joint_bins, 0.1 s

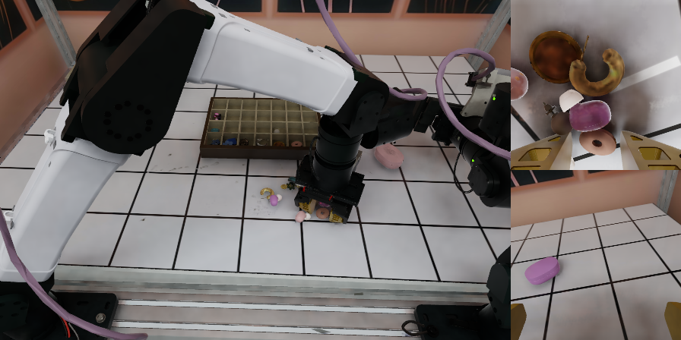R joints -5 90 12 65 2 7, 362 -337 101, 97 -11 -22, -13 -98 -11, 93. L joints -65 132 104 -62 0 -41, 189 -96 12, 1 -1 -100, -41 -91 1, 27. Camera -151 4 468, 69 3 -72, 3 -100 -1

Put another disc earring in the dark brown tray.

128 128 128 128 128 128 255 128 128 128 127 128 128 59
